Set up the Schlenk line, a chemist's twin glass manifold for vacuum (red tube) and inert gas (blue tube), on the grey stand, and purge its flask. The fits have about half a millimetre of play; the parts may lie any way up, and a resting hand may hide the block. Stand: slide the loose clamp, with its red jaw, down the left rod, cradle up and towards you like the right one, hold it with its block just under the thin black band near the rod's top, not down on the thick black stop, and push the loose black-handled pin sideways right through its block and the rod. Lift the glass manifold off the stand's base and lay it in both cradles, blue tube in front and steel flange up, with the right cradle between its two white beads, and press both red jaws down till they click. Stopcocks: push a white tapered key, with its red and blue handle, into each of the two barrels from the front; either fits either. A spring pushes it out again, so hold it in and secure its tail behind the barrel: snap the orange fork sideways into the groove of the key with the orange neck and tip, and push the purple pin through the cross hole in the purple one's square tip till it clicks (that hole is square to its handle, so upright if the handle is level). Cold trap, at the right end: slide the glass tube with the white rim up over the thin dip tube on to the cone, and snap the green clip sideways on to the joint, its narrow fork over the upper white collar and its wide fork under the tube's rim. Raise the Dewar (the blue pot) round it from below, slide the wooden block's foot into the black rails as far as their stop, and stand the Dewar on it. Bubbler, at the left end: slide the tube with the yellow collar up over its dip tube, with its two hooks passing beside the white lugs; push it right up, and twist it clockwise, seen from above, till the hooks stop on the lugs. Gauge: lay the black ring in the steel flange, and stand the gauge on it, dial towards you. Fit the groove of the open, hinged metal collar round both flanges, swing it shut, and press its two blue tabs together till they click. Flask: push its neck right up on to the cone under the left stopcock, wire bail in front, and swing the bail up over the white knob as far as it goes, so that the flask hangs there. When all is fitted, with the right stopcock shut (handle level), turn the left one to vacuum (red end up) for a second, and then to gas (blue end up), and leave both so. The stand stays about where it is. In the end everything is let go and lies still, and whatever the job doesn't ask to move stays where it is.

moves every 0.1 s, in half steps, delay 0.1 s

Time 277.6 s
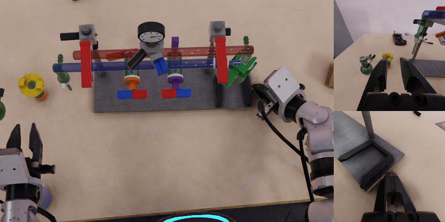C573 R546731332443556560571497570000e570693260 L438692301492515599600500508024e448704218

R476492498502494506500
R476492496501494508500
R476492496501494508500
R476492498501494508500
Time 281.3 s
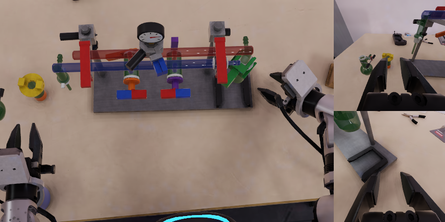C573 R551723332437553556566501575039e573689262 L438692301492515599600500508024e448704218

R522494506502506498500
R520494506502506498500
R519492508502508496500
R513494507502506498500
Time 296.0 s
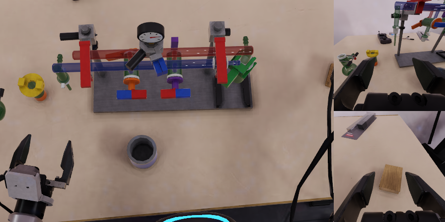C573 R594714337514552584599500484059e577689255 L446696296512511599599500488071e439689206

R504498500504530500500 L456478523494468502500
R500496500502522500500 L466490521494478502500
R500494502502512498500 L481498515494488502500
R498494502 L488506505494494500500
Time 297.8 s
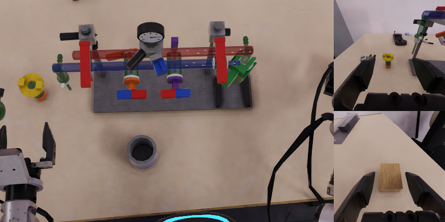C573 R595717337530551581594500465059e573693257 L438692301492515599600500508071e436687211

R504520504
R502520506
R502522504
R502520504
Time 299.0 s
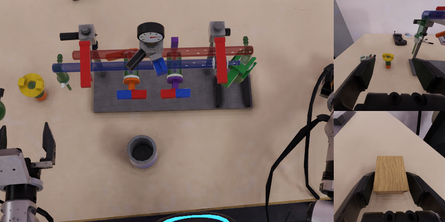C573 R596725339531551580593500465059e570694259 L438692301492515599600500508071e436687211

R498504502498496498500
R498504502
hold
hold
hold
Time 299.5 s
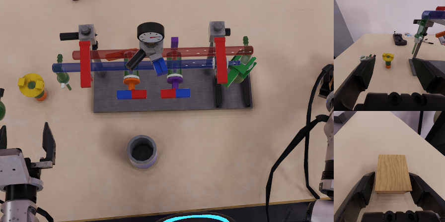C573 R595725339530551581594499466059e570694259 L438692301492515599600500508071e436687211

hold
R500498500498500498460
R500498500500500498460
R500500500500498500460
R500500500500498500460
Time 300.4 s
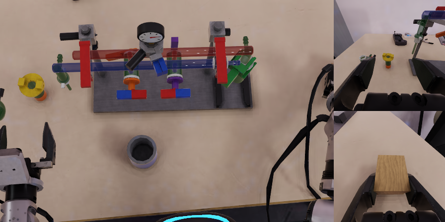C573 R595725339530551581594499466044e570694259 L438692301492515599600500508071e436687211

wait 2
R500484500
R500468500
R498448500
R500436500
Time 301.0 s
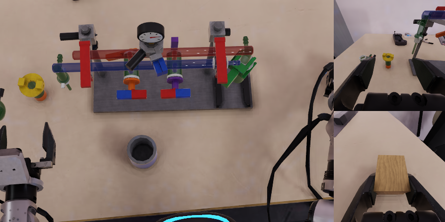C573 R596721339530551580594498466044e571693259 L438692301492515599600500508071e436687211

R498456500
R496478502
R496492504
R500494504
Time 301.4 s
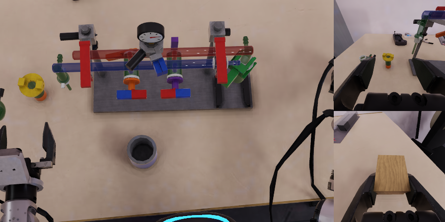C573 R595716338530552580594498466044e573692259 L438692301492515599600500508071e436687211

R500494504
R500494502
R500496502
R500496502
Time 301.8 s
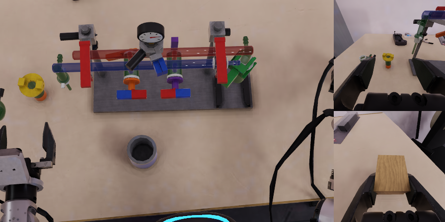C573 R595716339530552580594499466044e573692259 L438692301492515599600500508071e436687211

hold
hold
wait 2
R477498484496496496490
R452494468493490493490
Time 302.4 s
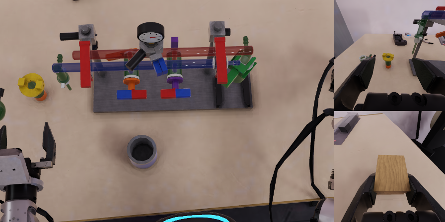C573 R595715339530551580594498466044e573692258 L438692301492515599600500508071e436687211

R422494452491482493490
R404494444488480495490
R393496437490478495490
R389496433491478493490
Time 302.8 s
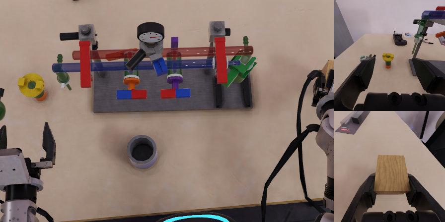C573 R582714330525555580597493475044e572697253 L438692301492515599600500508071e436687211

R389502429492476495490
R389502429494476496490
R395506431496478498490
R397506434496480498490
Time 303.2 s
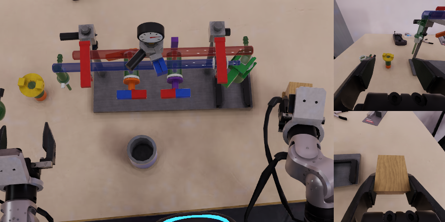C573 R560714318513557581599490491044e566704247 L438692301492515599600500508071e436687211

R397510432498480500490
R387512431500476502490e469524459
R383512432506478506490e484516447
R373510436509476515490
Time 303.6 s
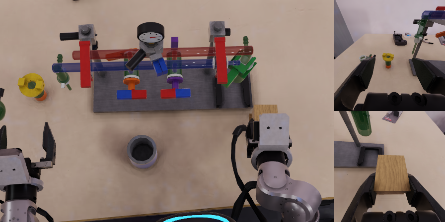C573 R545715308506556582600490500044e559709242 L438692301492515599600500508071e436687211

R398526452511484517490
R430540470511490513490
R463544485507496507490
R478540494504498504490
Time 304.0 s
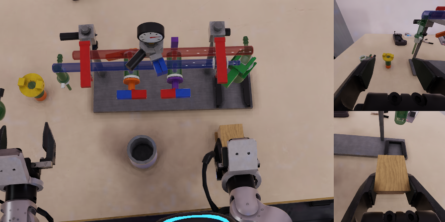C573 R531719301495552585600497508044e559710232 L438692301492515599600500508071e436687211

R488530495
R493522493
R495516492
R495514492
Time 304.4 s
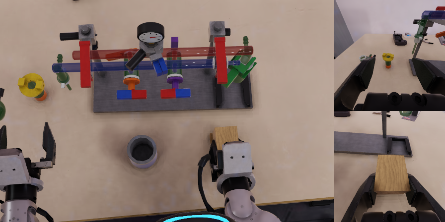C573 R529723301494550587600499508044e560710230 L438692301492515599600500508071e436687211

R495512492
R495510492e504498496
R495508492e504498496
R493508489
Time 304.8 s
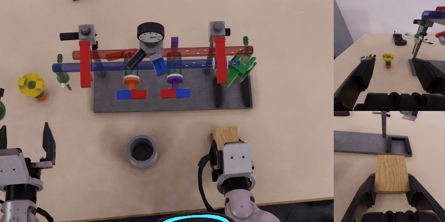C573 R530724301494550587600497508044e561709229 L438692301492515599600500508071e436687211

R493506491
R496504496
hold
R498502498500500500514
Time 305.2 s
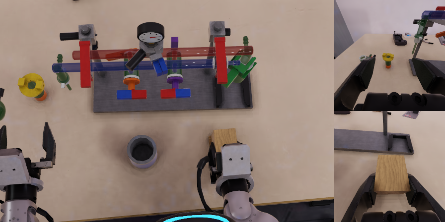C573 R529725300493551586600499508044e561709229 L438692301492515599600500508071e436687211

R500500500500500500514
R500500500500500500512
hold
hold
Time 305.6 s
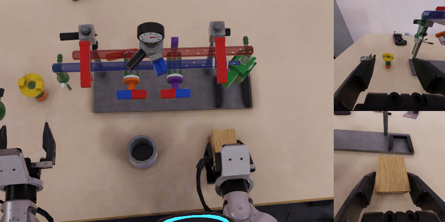C573 R528725300493551586600499508056e561709229 L438692301492515599600500508071e436687211

hold
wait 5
R502482496 L526512498496508502511
R501464492 L553524494492514501511
R499442490 L583536493486524501505
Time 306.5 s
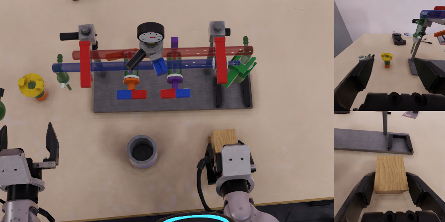C573 R529723300494551586600498508057e560710230 L440693301494516599600500506079e436688211

R499434490 L597540490486530503500
R518454531504504506500 L611540491486534501500
R536478575505508512500 L621540490488536501500
R566482583509512513500 L627538490488540501500
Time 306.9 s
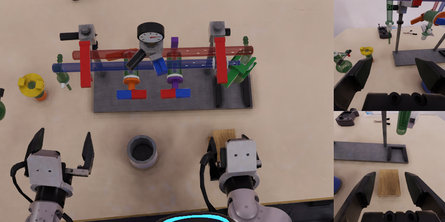C573 R530713302493548587600501507057e558710235 L457698299512523597599500488081e436689214

R579470570515512513500 L630538486490542499500
R593448546525508508500e567470491 L624536484492540499500
R600432532532504507500e570464476 L620534483494538500500e510524547
R599424514534500501500 L622534482496540500500e516528551
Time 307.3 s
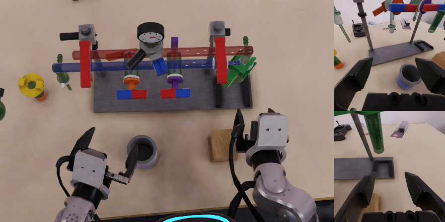C573 R544708313496540592600505503057e566706238 L479703298535526590593499464081e437693221

R592420503534496499500 L626536478496542500500
R579428494531496494500 L628540478496542500500
R567434491527498492500 L628540476498542502500
R551450492521498494500 L622542480500536502500
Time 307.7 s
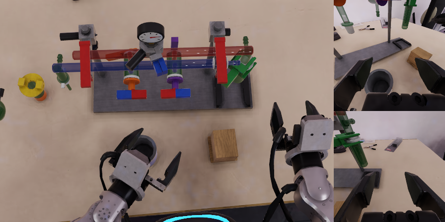C573 R558697313493525597600503507057e575700230 L500707296555525579582498443081e442699231

R543460493517500493500 L616544481502532504500
R528474498510502495500 L595538486502526504500
R520484502506502496500 L577532490502520504500
R514492501 L557524492502512502500
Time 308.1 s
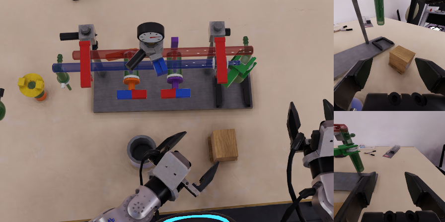C573 R563692312491517598600501509057e577698226 L518713295567525569572500430081e450705238

R512494501 L547518494502510500500
R512496501 L531508494502506498500
R512496501 L519500493
R510498501 L513494493
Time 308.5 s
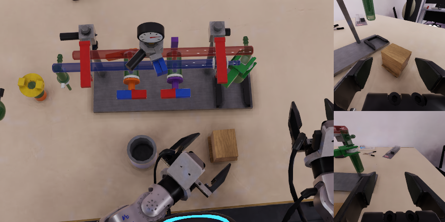C573 R564692312491517598600501509057e577698226 L524717295569526567570500428081e454707241

R506498500 L513492493
L513494493
L513494493
L508494495
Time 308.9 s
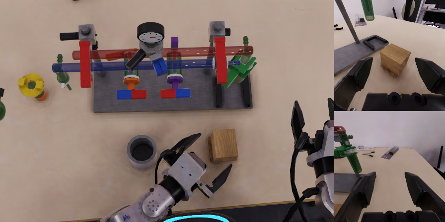C573 R565691312492516598600500508057e577698226 L524717294570526567569500428081e454707241

L504494496
L504494498
hold
hold
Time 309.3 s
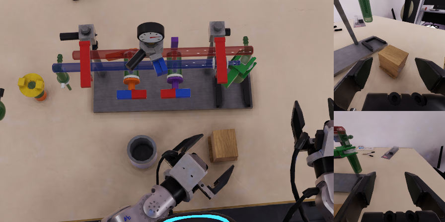C573 R565691312492516598600500508057e577698226 L525716294571525566568500427081e455707241

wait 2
L509512509
L517522517
L518528522
L509520515
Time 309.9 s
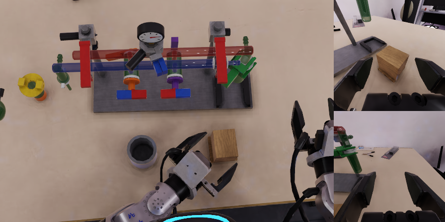C573 R565691312492516598600500508057e577697226 L528718296571525566568500427081e457707242

L507516513
L509514511
L511514511
L509514511
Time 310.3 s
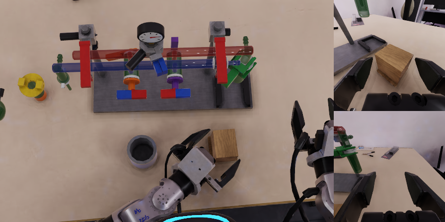C573 R565691312492516598600500508057e577697226 L529721298571525566568500427081e459708243

L507510509
L507510509
L507510509
L507508509
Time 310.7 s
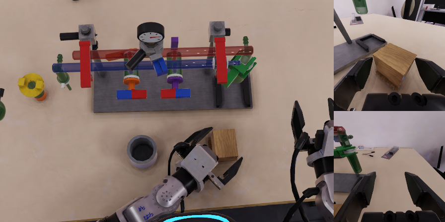C573 R565691312492516598600500508057e577697226 L531723299571525566568500427081e461708244

L504504506
hold
hold
hold
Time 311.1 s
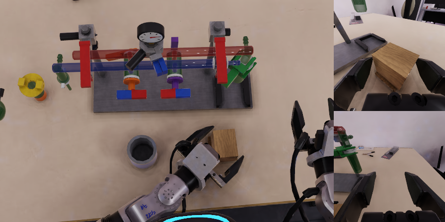C573 R565691312492516598600500508057e577697226 L531723300571525566568500427081e462708244

L500500500502500502460
L500500500502500502460
L500500500500500500460
L500500500500500500460
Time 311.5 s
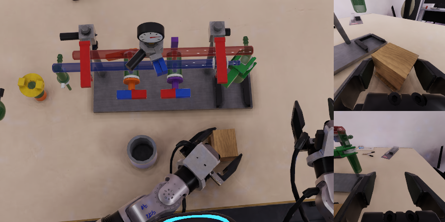C573 R565691312492516598600500508057e577697226 L531723300571525566568501427071e462708245

L500500500500500500460
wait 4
L500484500
L500468500
L500446500
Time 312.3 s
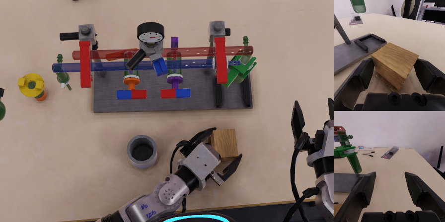C573 R565691312492516598600500508057e577697226 L531722300571526566568502427071e462708245

L498434500
L498454500
L498478500
L498494502
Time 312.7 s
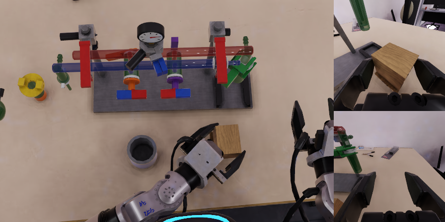C573 R565691312492516598600500508057e577697226 L531714300571525566568502427071e461707247

L498494504
L498494504
L498496502
hold
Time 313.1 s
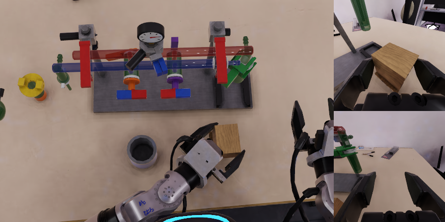C573 R565691312492516598600500508057e577697226 L531714300570525566568502427071e461707247

hold
hold
hold
R472510498496492500517 L478486500
R446520494490484497517 L454472500
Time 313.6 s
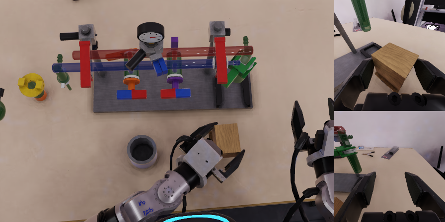C573 R564692312492517598600500508065e577698226 L530712300571524567568502427071e459706247

R413528489488472497509 L430458498
R397530486488464499500 L422450496498504500490
R383534479490454501500 L410442497
R376534474492448501500 L402442498
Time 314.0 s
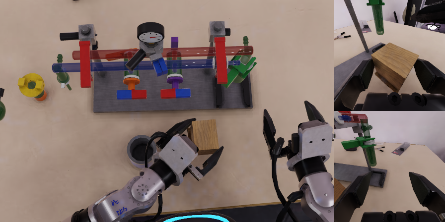C573 R551696310477523594597500524073e577698227 L518706300570525566568503427071e451702245

R380532472496448500500 L396444500498504496490
R384528471498450498500 L394446502
R384534467498448496500 L395448504
R383538463498446496500 L397450506502502496490
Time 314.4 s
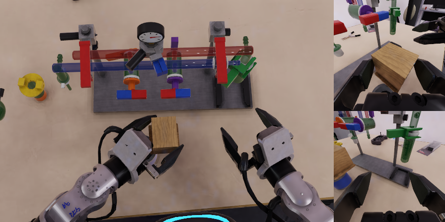C573 R531702305449526582585501552073e576699231 L499699300572527564567501425071e438693239

R383544459498448496500 L389458507
R383546457498448494500 L381460509
R387546457496452494500e478514548 L375462510504500496490
R391546455495454492500 L371464512
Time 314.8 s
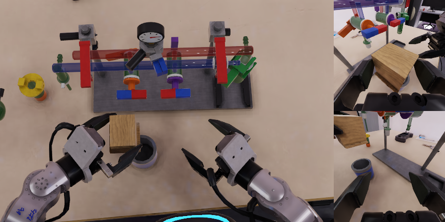C573 R509710298426529560563499578073e573701238 L478693299574527562565498424071e431684230

R411542461494464494500 L373472512504500500490
R426536466494470494500 L375480510
R448528474496480494500 L393490508
R460518479498484496500 L411496505
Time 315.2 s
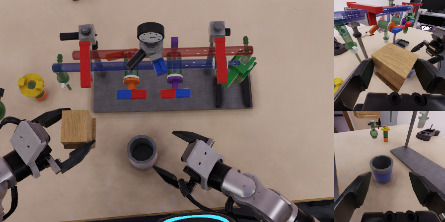C573 R497715293418534546549500587073e570703244 L461690300575525561563498423071e430680227

R475508486498490498500 L434496503
R485500493500494500500 L446496504
R490496495 L466498503
R490494495 L478498502
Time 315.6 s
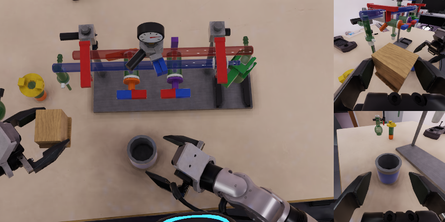C573 R494718292417536542545500589073e568704246 L451690301575525562564499423071e429680228

R490494495 L488498501
R490494495 L488496501
R494494498 L488496501
R496496500 L488496501
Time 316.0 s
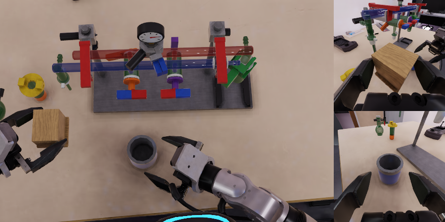C573 R493718291416536541544500590073e568704246 L451690301575525561564499423071e429679229

R498496500 L490496501
L494498502
hold
hold
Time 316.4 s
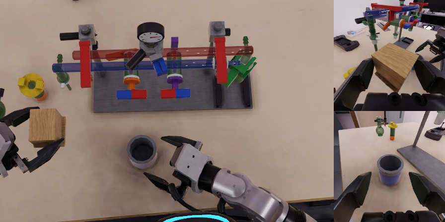C573 R493717291416535541544500590073e567704246 L450690301574525562565499424071e429679229

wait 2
R487512507
R479522512
R477530514500500500500
R489524507
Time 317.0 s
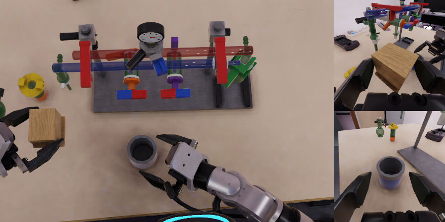C573 R490719293415534541543500590073e565705247 L450690301574526562565499424071e429679229

R490518505
R490516505
R487518507
R489516507
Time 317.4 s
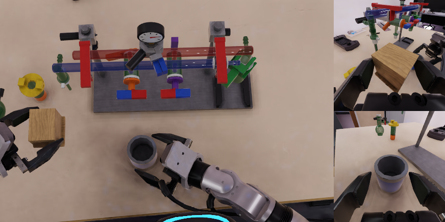C573 R488721294415534541543500590073e563706248 L450690301574526562565499424071e429679229

R492514505
R492512505
R492514505
R492512503
